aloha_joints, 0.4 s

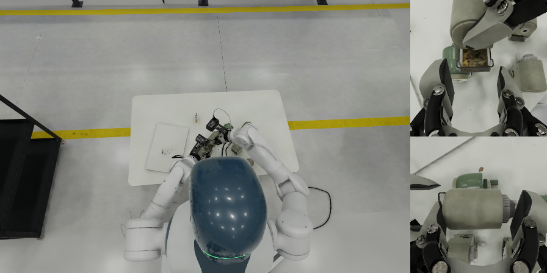R joints -47 -65 46 -90 -38 -11 66, 501 -24 160, 32 55 -77, 80 -60 -10, 86. L joints 85 -75 -61 -111 74 -4 -46, 441 18 136, 66 -52 -54, -61 -79 0, 60. Camera -5 60 1298, 41 -3 -91, -3 -100 2
[1.483, -1.310, -1.058, -1.937, 1.287, -0.073, -0.805, 0.47, -0.814, -1.137, 0.803, -1.563, -0.655, -0.189, 1.156, 0.68]

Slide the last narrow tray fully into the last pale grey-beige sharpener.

[1.443, -1.296, -1.096, -1.852, 1.252, -0.118, -0.764, 0.47, -0.814, -1.137, 0.803, -1.563, -0.655, -0.189, 1.156, 0.35]
